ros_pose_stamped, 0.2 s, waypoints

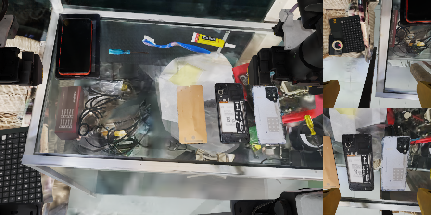R 268 -280 155, 13 3 -99, 0 -100 -3, 81. L 266 253 148, 16 0 -99, 1 -100 1, 82. Camera 2 1 707, 34 -7 -94, -2 -100 7
right_pose: {position: {x: 0.2685, y: -0.2802, z: 0.1554}, orientation: {x: -0.998, y: -0.001, z: -0.065, w: 0.013}}
right_gripper: {position: 0.0813}
left_pose: {position: {x: 0.2661, y: 0.2531, z: 0.1475}, orientation: {x: 0.997, y: 0.005, z: 0.078, w: 0.002}}
left_gripper: {position: 0.0815}

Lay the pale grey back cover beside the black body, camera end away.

right_pose: {position: {x: 0.2712, y: -0.2859, z: 0.1573}, orientation: {x: -0.997, y: -0.002, z: -0.075, w: 0.004}}
right_gripper: {position: 0.0812}
left_pose: {position: {x: 0.2662, y: 0.2531, z: 0.1474}, orientation: {x: 0.997, y: 0.006, z: 0.077, w: 0.002}}
left_gripper: {position: 0.0813}
